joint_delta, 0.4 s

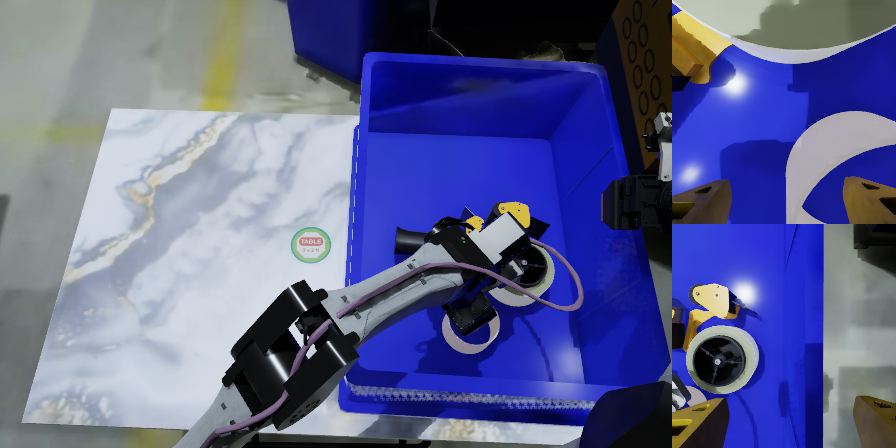R joints -29 95 103 -73 -8 -25, 340 -391 268, 42 -6 -91, -4 -100 5, 64. L joints -55 135 112 -52 1 5, 294 -194 48, 13 -23 -97, -86 -50 0, 57. Camera -1 9 871, 47 -1 -88, 0 -100 1

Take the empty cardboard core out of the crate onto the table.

R500500500499500500501 L498502485515499499499
